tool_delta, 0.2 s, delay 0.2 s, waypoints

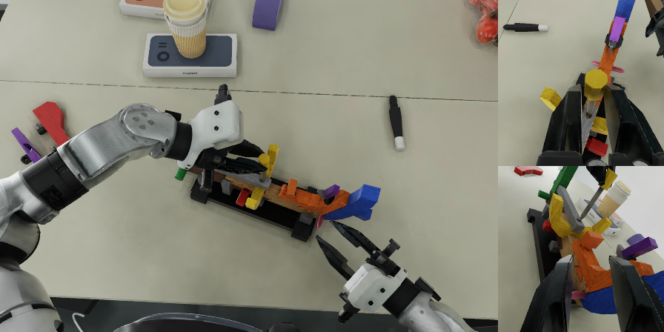R 111 568 154, -70 9 71, 57 -54 62, 24. L 17 526 246, 88 47 -1, -1 -1 -100, 14. Camera 683, 0 91 41, 100 0 0

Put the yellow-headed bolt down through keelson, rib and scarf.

R500500500500500500500 L488500505500498500486
